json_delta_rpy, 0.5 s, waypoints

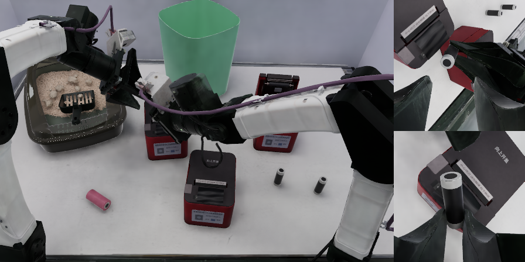R 322 50 130, 64 56 -53, 75 -59 29, 19. L 349 115 191, 16 -78 -61, -28 -63 73, 43. Camera -243 3 699, 69 -2 -72, -1 -100 2

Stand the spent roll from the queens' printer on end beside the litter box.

{"right": {"position": {"x": 5.5, "y": 16.7, "z": 22.7}, "rotation": {"roll": 4.9, "pitch": -3.9, "yaw": -1.6}, "grip": 0.00}, "left": {"position": {"x": -0.7, "y": 0.1, "z": -0.2}, "rotation": {"roll": 0.0, "pitch": 0.2, "yaw": 0.0}}}
